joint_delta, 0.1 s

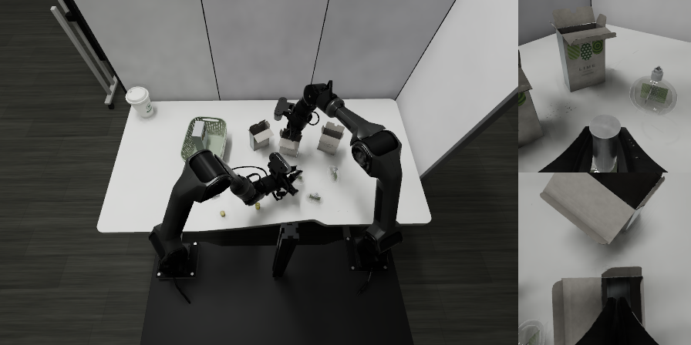R joints 28 120 -101 13 59 -50, 407 -73 136, 14 32 -94, 94 -35 2, 0. L joints -54 121 -45 0 -55 1, 269 -96 91, 53 -79 -31, -83 -55 0, 17. Camera -197 49 934, 48 -1 -88, -3 -100 -1

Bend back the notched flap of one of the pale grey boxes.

R499515534505459482500 L504525498503469501494
